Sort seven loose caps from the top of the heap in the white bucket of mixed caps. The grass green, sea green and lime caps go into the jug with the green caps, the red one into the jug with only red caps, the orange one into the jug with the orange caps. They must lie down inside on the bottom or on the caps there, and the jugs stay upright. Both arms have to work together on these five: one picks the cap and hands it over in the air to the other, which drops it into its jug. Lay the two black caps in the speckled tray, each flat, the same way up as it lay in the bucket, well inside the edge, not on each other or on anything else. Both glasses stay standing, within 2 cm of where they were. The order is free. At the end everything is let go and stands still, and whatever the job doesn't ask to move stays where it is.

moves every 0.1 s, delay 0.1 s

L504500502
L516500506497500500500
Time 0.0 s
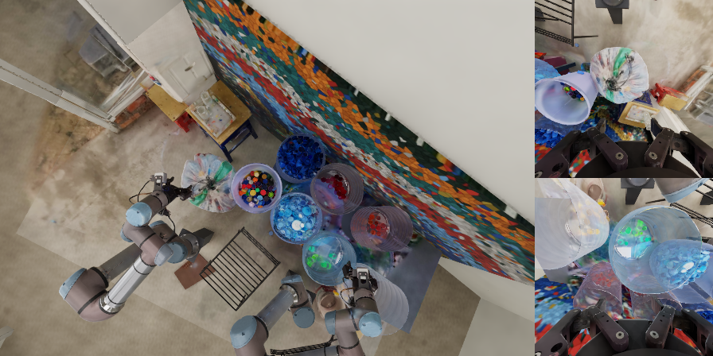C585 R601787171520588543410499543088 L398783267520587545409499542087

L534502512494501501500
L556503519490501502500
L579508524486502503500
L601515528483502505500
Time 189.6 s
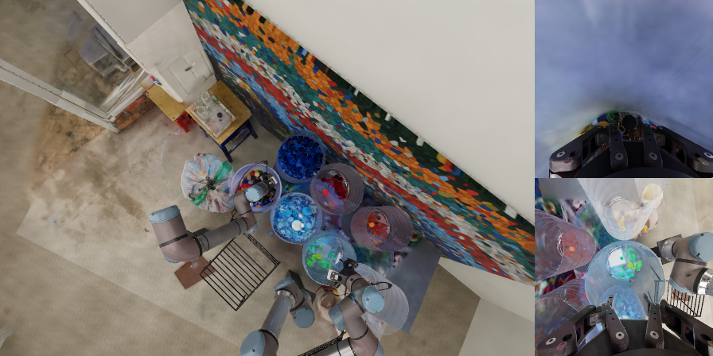C585 R578792169488599512431500428057 L503870273529593525556504418037

L499503498
L500506499
L502509500
L502509501
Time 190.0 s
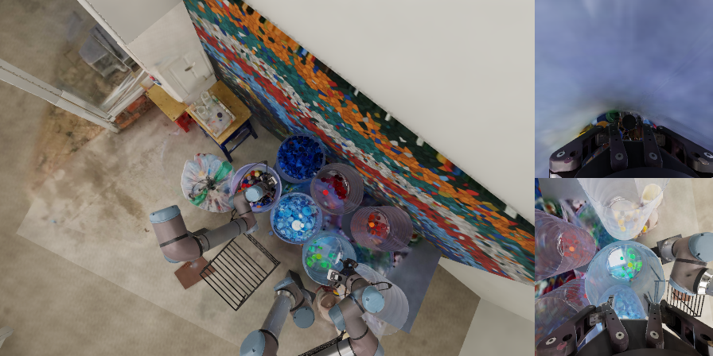C585 R578792169488599512431500428057 L503871273529593525556504417037

L501508501
L501505500500500501463
L501503500500500501463
L500502500500500501463
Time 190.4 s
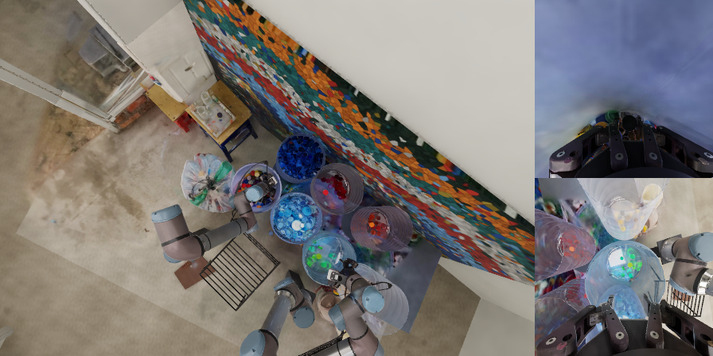C585 R578792169488599512431500428057 L503873273529593525556505417037

hold
L500501500500500500471
L500500499500500500471
L500500500500500500471
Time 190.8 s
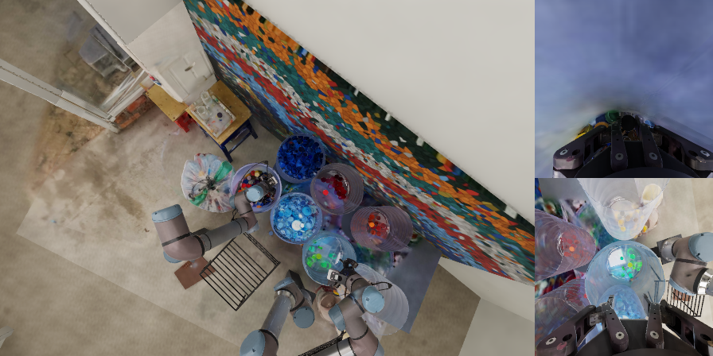C585 R578792169488599512431500428057 L503873273528593525556505418029

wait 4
L500495500
L500491500
L499486499
L498480498499500500490
L497478498
L496477497498500501490
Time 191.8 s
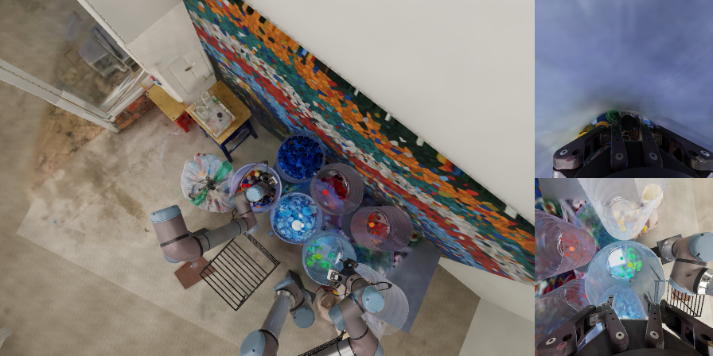C585 R578792169488599512431500428057 L503871273528593524556505417029

L495476498498500502490
L493476499497500504490
L492476499496500505490
L491476499495500505490
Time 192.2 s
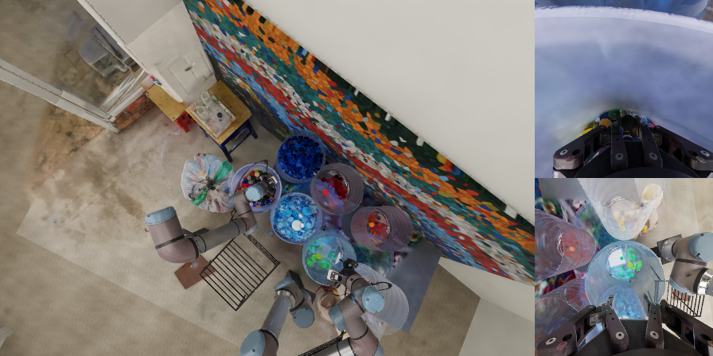C585 R578792169488599512431500428057 L502865272526594523556504417029

L490476499495500505490
L490476499495500505490
L490475499495500506490
L490477499496500505490
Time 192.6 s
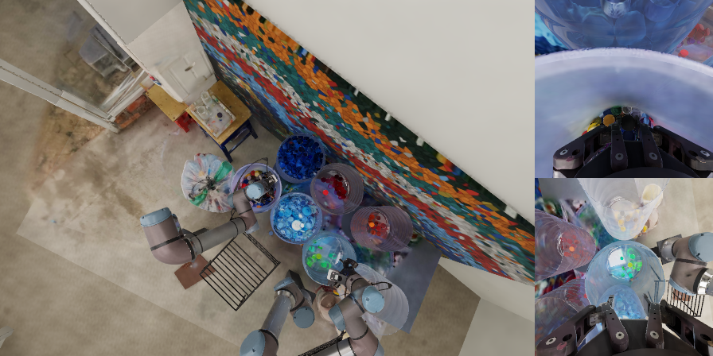C585 R578792169488599512431500428057 L499860272522596519556504417029

L490477500496500505490
L490477500496500505490
L490477501496500504490
L490476501496500504490
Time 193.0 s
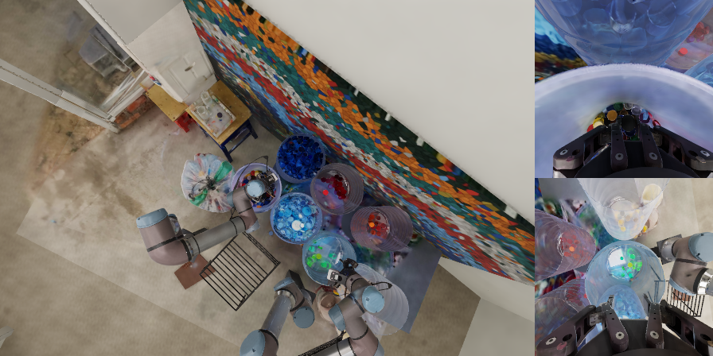C585 R578792169488599512431500428057 L497855271518597516556503417029

L489476501496500504490
L489476501496500504490
L489476500495500504490
L490477500496500504490
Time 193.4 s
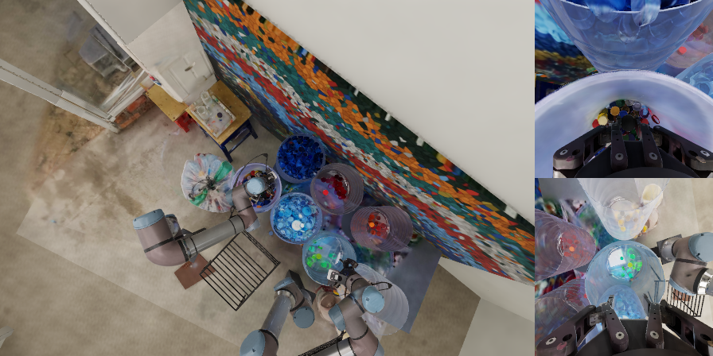C585 R578792169488599512431500428057 L495850272514598513556503417029

L490477501496500503490
L490477501497500503490
L490476501497500503490
L490476501497500502490
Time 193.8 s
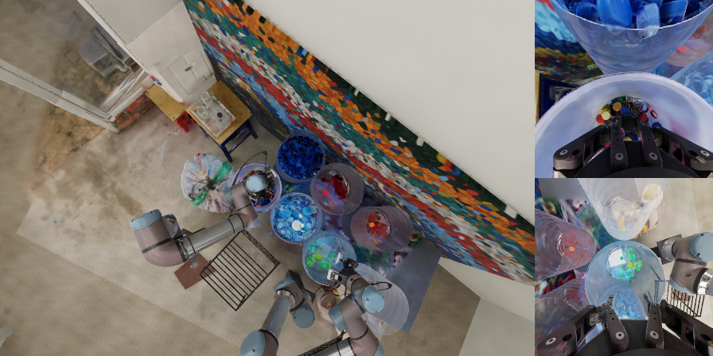C585 R578792169488599512431500428057 L492845272511599509556501417029

L490476501497501502490
L489476501497501502490
L489476501498501502490
L490477501498500502490
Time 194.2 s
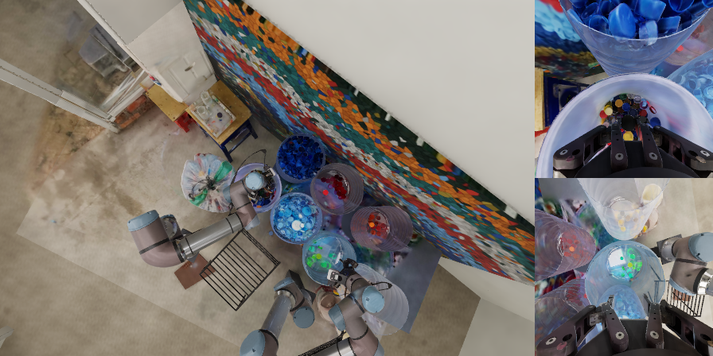C585 R578792169488599512431500428057 L490839272509599506555500417029

L490477501
L490477502500500500490
L490477502501500499490
L490476502501500498490
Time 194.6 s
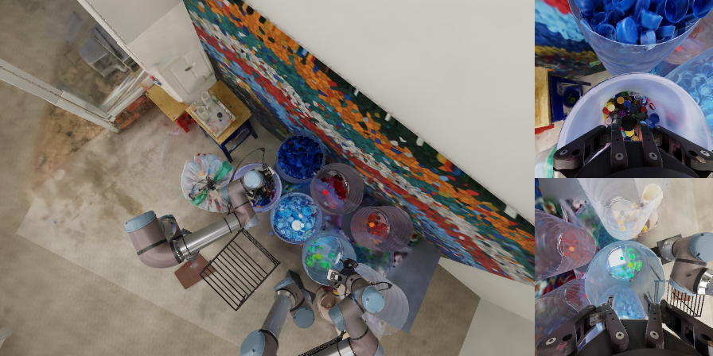C585 R578792169488599512431500428057 L487834272507600505555500417029

L490476502501500497490
L490476502502500497490
L489476502502500497490
L490477502502500497490
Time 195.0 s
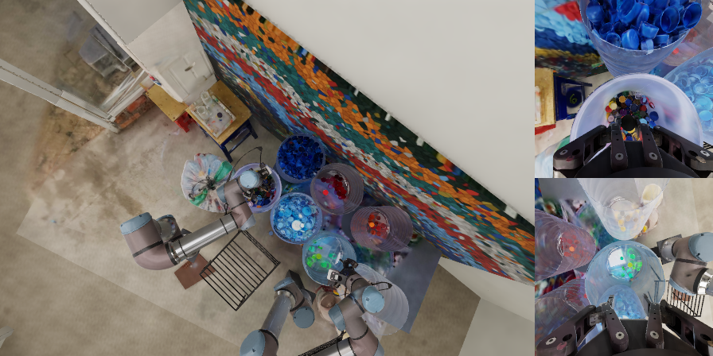C585 R578792169488599512431500428057 L485828273509599506555500417029

L490478502502500497490
L489478502
L489478501
L489478501501500498490
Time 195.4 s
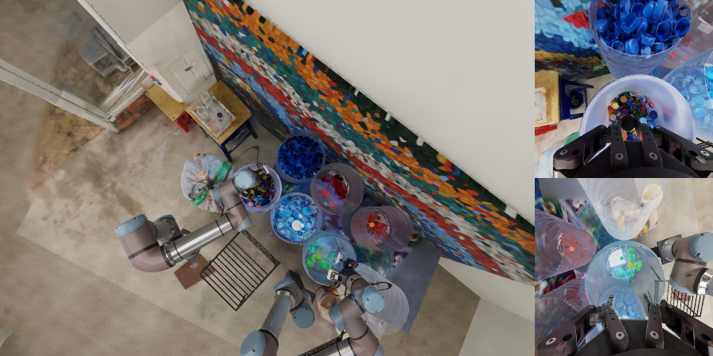C585 R578792169488599512431500428057 L483823273512599508555500417029

L489477502502500497490
L489476502502500497490
L489476502502500497490
L490478502502500497490
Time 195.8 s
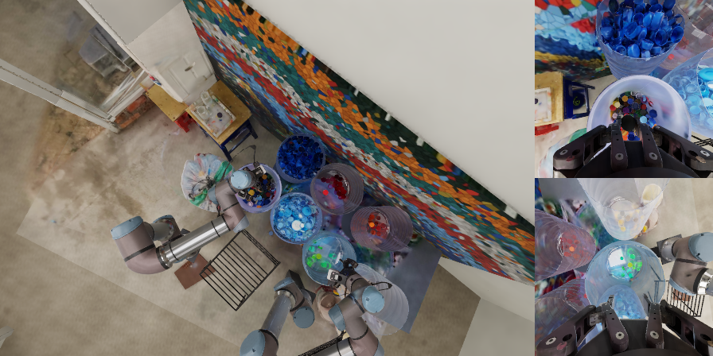C585 R578792169488599512431500428057 L481818273513599509555500417029

L490478502
L490477502
L490477502501500498490
L489476502501500498490
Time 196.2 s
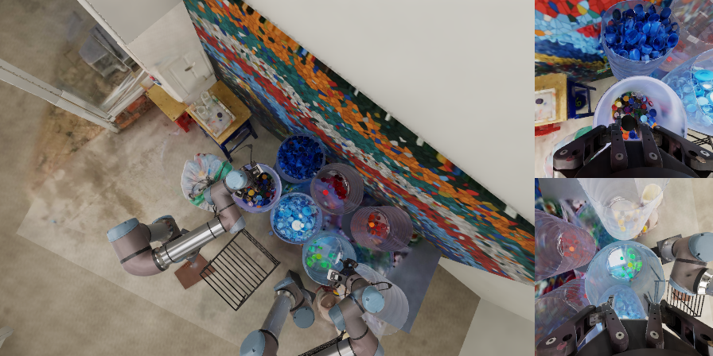C585 R578792169488599512431500428057 L478812274515598510555500417029

L489476502501500498490
L489476502502500497490
L489476502502500497490
L490477502
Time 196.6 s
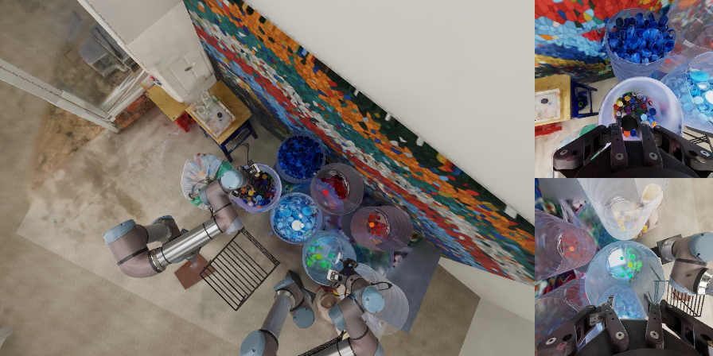C585 R578792169488599512431500428057 L476807274517598511555500417029

L493483501
L495488501
L497493500
L498496500
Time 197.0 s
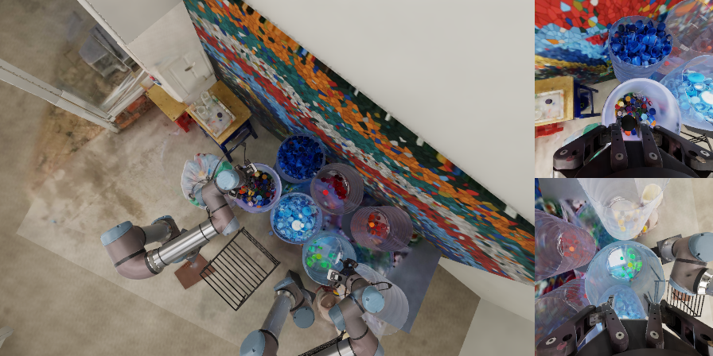C585 R578792169488599512431500428057 L474803275519597512555500417029

L499497500
L499498500
hold
hold
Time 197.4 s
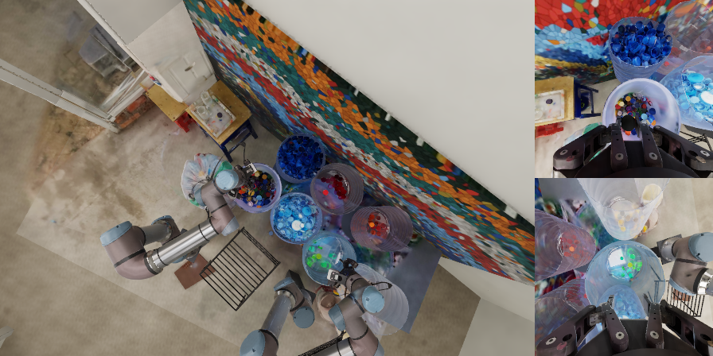C585 R578792169488599512431500428057 L473802275519597513555500417029

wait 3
L501505509500499500490
L500516533501493499490
L497535569502485498490
L488559611503475498490
L487552599503478498490
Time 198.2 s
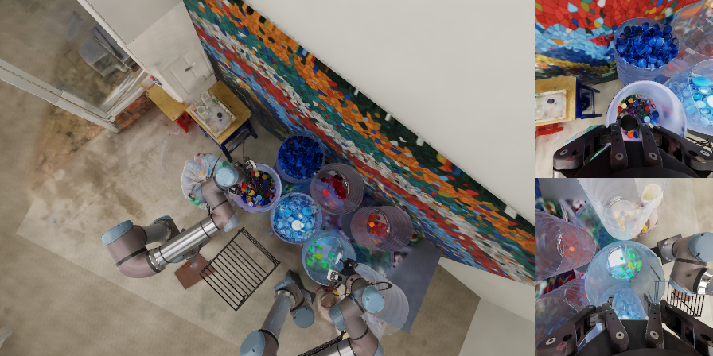C585 R578792169488599512431500428057 L473805282519597514559500420029

L471572628504471497490
L474556597503478498490
L452578624504471497490
L459562595503478498490
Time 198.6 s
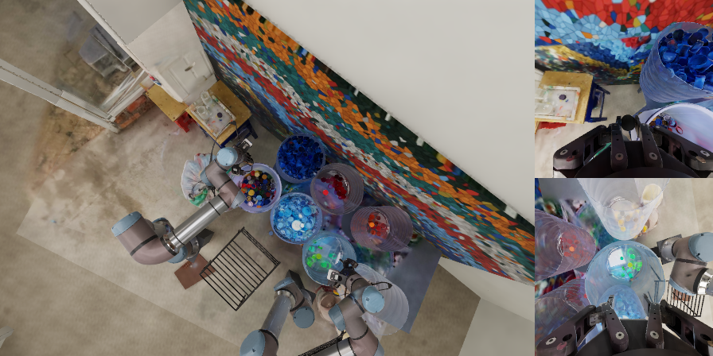C585 R578792169488599512431500428057 L468820309517596521575501434029

L433585621504471498490
L445567592503478498490
L418588611504472498490
L433569583503478498490
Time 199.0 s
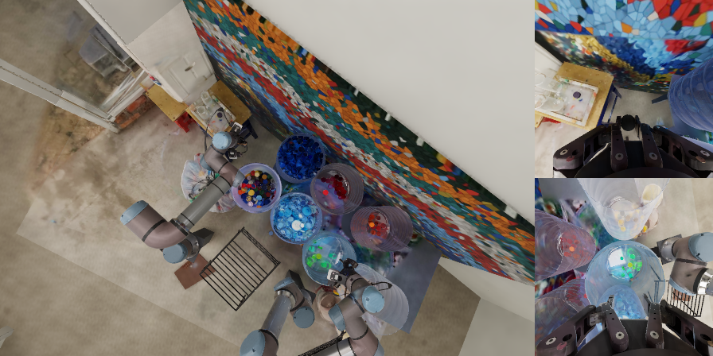C585 R578792169488599512431500428057 L458835332514595526586501449029

L409585593504473498490
L428566568503480499490
L412577572504477498490
L433558552503483499490
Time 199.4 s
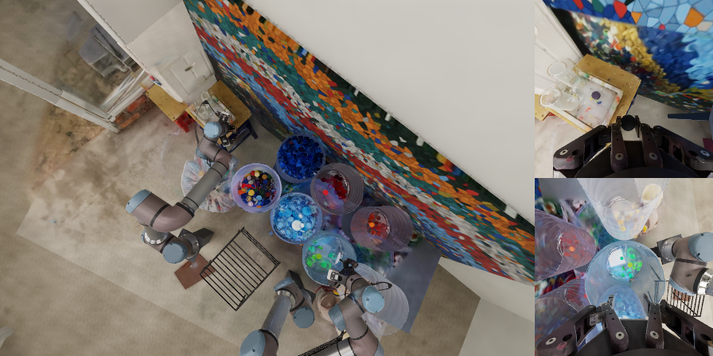C585 R578792169488599512431500428057 L437855356510594532595501470029

L427561550503482499490
L437551539503485499490
L453538528502489499490
L469526517501493500490
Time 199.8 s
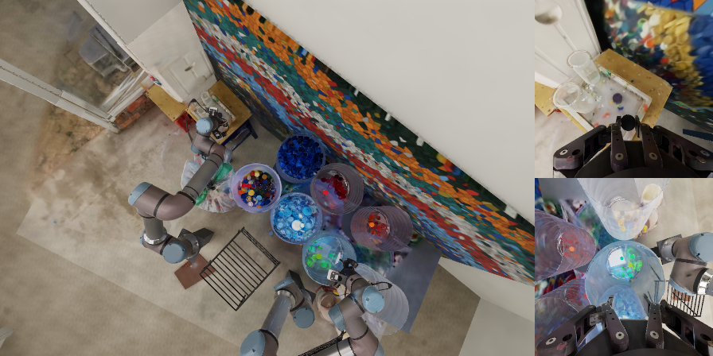C585 R578792169488599512431500428057 L420869368506593536599500484029

L483515509501496500490
L492509504
L496505502
L498504501
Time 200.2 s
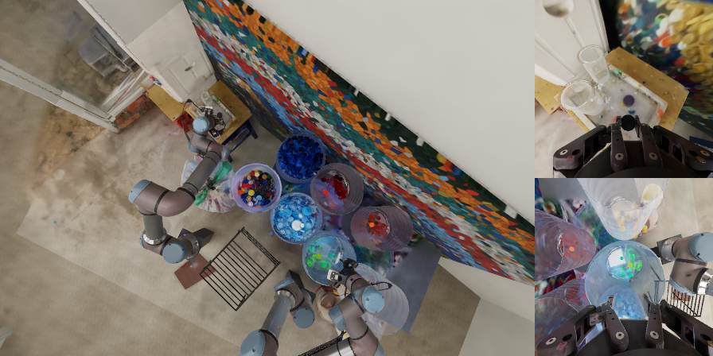C585 R578792169488599512431500428057 L415873371504593537599500488029

L499503500
L500502499
L500501499
hold
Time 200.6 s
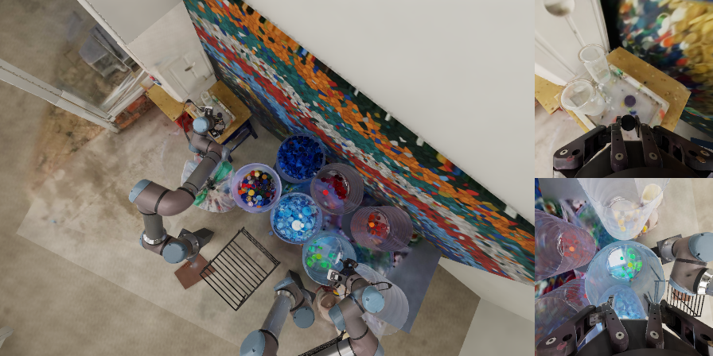C585 R578792169488599512431500428057 L414874372504593537599500489029

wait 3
L501505500
L501511500
L501516500
L501521500
L500523500
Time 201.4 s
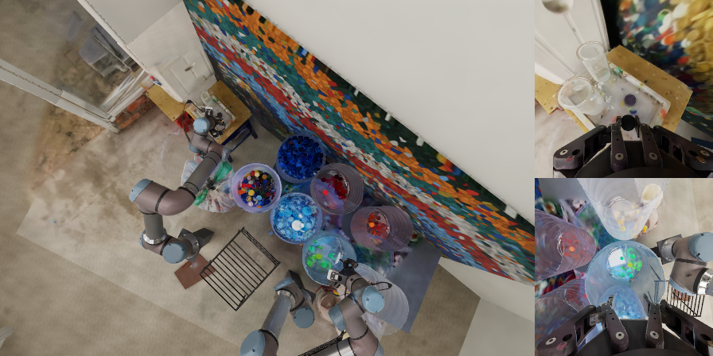C585 R578792169488599512431500428057 L414875371504593537599500489029

L500518500
L500516500
L500514500
L500510501500500500514
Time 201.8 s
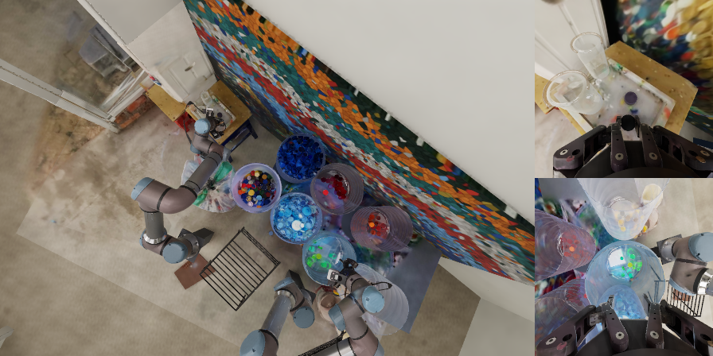C585 R578792169488599512431500428057 L414880371504593537599500489029

L500507501500500500514
L500504501500500500514
L500502500500500500514
L500501500500500500513
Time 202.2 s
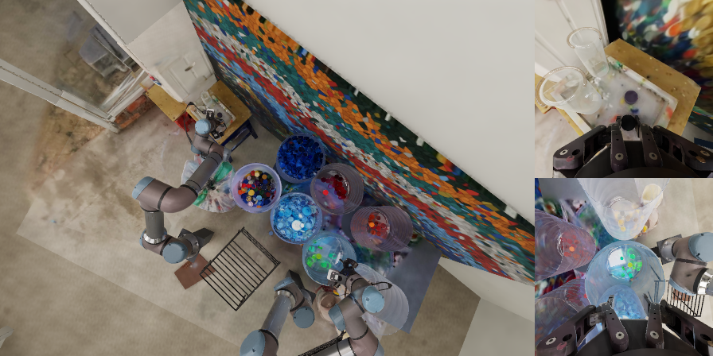C585 R578792169488599512431500428057 L414882371504593537599500489036

hold
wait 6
L500494500
L500489500
L500483500
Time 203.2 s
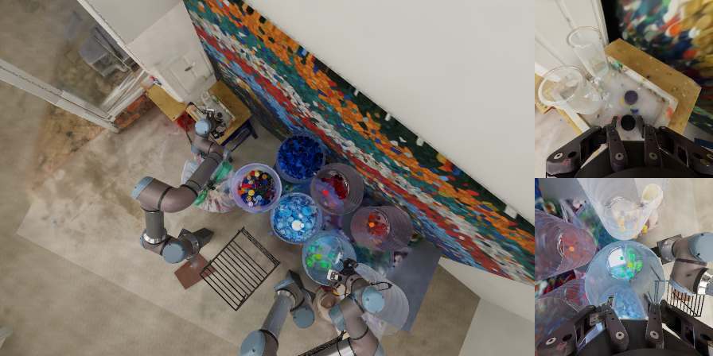C585 R578792169488599512431500428057 L414882371504593537599500489043

L500477501
L501474501
L501472501
L501472501
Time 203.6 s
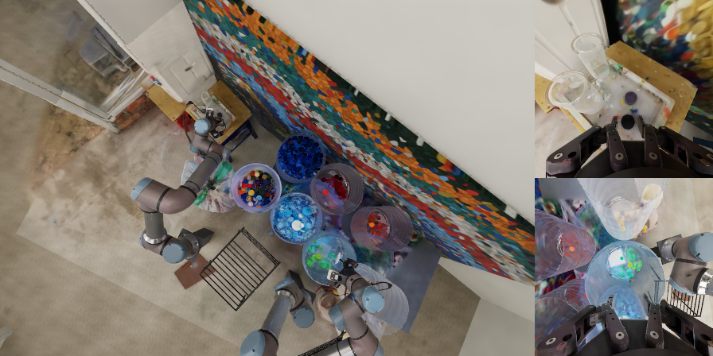C585 R578792169488599512431500428057 L414879371504593537599500489043

L501472501
L501475501
L500474501
L500474501
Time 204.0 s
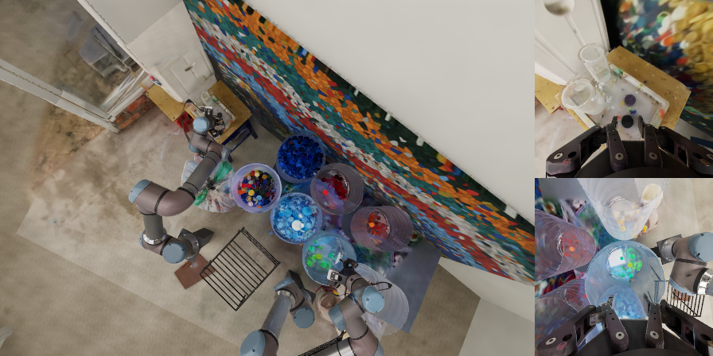C585 R578792169488599512431500428057 L414873371504593537599500489043

L500473501
L500472501
L501472501
L501472501
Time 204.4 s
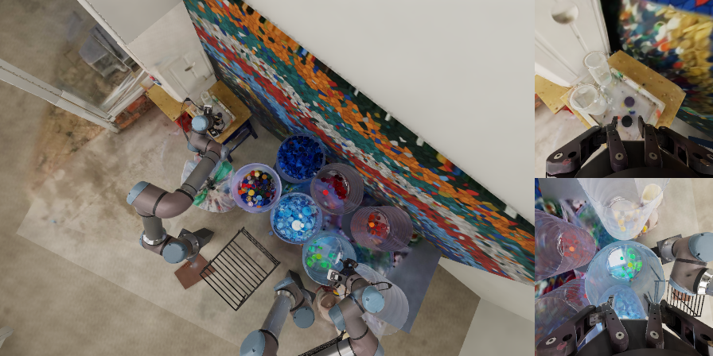C585 R578792169488599512431500428057 L414867371504593537599500489043

L501474501
L500480501
L500485501
L500490501
